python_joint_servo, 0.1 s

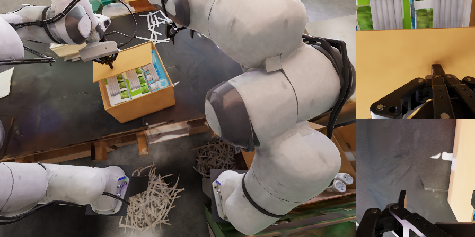R joints 37 22 -18 -84 7 105 -7, 617 -47 309, -1 -1 -100, -41 91 0, 88. L joints -1 -1 0 -124 2 122 -27, 526 300 245, -2 3 -100, -39 92 3, 0. Camera 43 -70 825, 35 5 -94, 4 -100 -4
right.servo_j([0.650, 0.383, -0.319, -1.468, 0.124, 1.827, -0.120])
right.gripper.move(0.088)
left.servo_j([-0.026, -0.024, 0.000, -2.165, 0.040, 2.127, -0.466])
left.gripper.move(0.000)

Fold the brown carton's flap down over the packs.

left.servo_j([-0.031, -0.053, -0.005, -2.246, 0.010, 2.189, -0.487])
